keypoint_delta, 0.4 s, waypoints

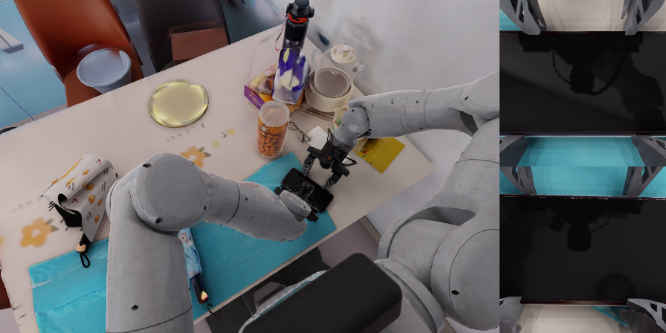R 226 770 307, -33 85 -41, -77 0 63, 65. L 165 768 234, 33 85 42, 77 1 -63, 67. Camera 786, 0 91 42, 100 0 0

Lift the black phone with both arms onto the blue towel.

R494500492502496492494496496 L507494508501496508507498501
